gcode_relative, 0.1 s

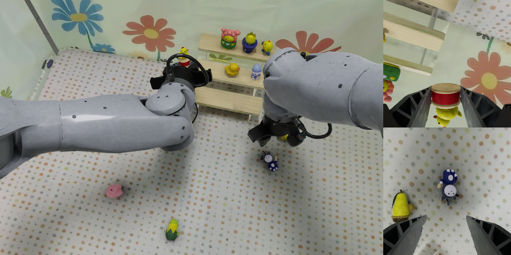R 460 -138 86, -5 -4 -100, -62 78 0, 45. L 599 102 170, 89 5 -45, -17 96 -24, 31. Camera 112 -3 819, 43 8 -90, 18 -98 0

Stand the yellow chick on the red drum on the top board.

T1 G91 G1 X-2.8 Y-1.4 Z-2.3 A-0.2 B0.4 C0.2 S45.6
T2 G91 G1 X18.9 Y-10.9 Z0.8 A4.0 B-3.9 C-2.9 S14.4
